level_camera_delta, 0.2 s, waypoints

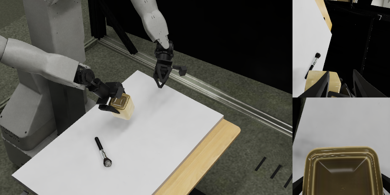R -106 1433 1424, 66 74 6, -37 39 -84, 79. L 65 1402 1514, -9 15 -98, 17 -97 -17, 36. Base. Camera 1581, 0 70 71, 100 0 0

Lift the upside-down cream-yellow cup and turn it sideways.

R507495495514505495493 L500500500500500500501 B500500500
